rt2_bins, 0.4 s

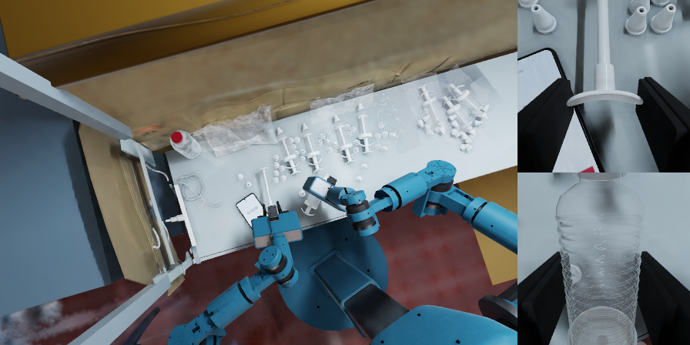R 411 -81 48, 13 6 -99, -90 -42 -14, 38. L 460 74 53, 53 -24 -81, -41 -91 0, 39. Camera 495 94 1154, 7 -5 -100, -57 -82 0

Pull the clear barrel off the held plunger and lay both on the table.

0 117 132 115 127 128 129 155 135 125 117 128 128 128 157
